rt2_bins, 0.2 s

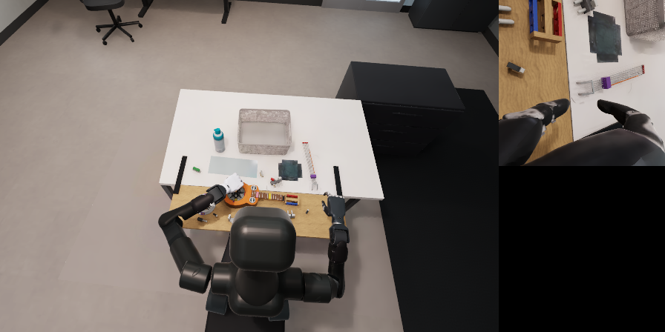R 426 -321 175, 61 33 -72, 77 -6 63, 27, tips -16 94 167, -16 145 178, -33 104 137, -39 104 115, -53 104 115. L 474 128 106, 1 -1 -100, 59 -81 1, 18, tips 42 111 147, 41 158 145, 50 116 106, 63 116 91, 86 113 82. Camera -88 29 1286, 52 3 -86, 8 -100 2

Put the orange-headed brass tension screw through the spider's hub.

0 128 128 128 128 128 128 129 128 128 128 128 128 128 128 128 128 128 128 128 128 128 128 128 128 128 128 128 128 255 128 128 128 128 128 128 128 128 128 128 128 128 128 128 128
